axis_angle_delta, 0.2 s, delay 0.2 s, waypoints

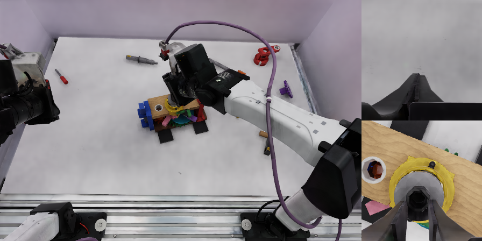R 365 2 162, 55 46 -70, 63 -78 -2, 17. L 278 325 216, 70 7 -71, 9 -100 0, 0. Camera -2 3 704, 46 -3 -89, 0 -100 3

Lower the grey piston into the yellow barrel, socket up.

right position: 0.0 0.0 -0.5; rotation: -0.09 -0.95 -0.29 0.4; gripper: 0.0
left position: 0.0 0.0 0.0; rotation: -0.65 -0.12 -0.75 0.5
